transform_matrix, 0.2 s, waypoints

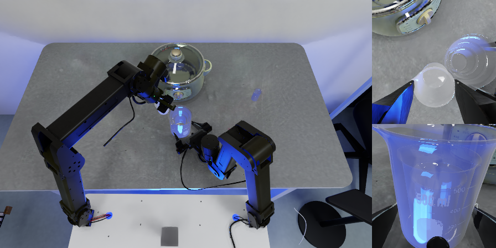R 340 -43 43, 77 60 -23, 61 -79 0, 86. L 365 42 195, 31 -22 -92, -58 -81 -1, 47. Camera -90 -47 859, 48 -1 -87, 1 -100 1
right matrix: 0.180 0.614 0.768 0.340 0.141 -0.789 0.598 -0.043 0.974 0.001 -0.229 0.043; gripper: 0.086
left matrix: 0.748 -0.585 0.313 0.365 -0.542 -0.811 -0.219 0.042 0.382 -0.006 -0.924 0.195; gripper: 0.047

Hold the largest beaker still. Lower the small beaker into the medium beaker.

right matrix: 0.180 0.614 0.768 0.340 0.142 -0.789 0.598 -0.043 0.973 0.001 -0.229 0.042; gripper: 0.077
left matrix: 0.720 -0.629 0.294 0.361 -0.589 -0.777 -0.220 0.015 0.367 -0.015 -0.930 0.209; gripper: 0.037
